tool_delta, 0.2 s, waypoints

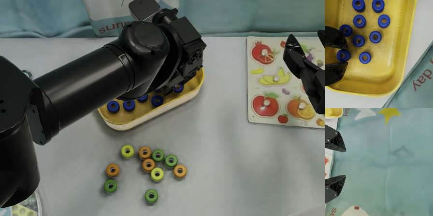R 261 633 392, -15 34 93, 99 0 16, 49. L 32 826 384, 2 99 13, 82 -10 57, 25. Camera 859, 0 93 37, 100 0 0

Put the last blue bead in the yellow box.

R500500500500500500501 L500500506500500500489
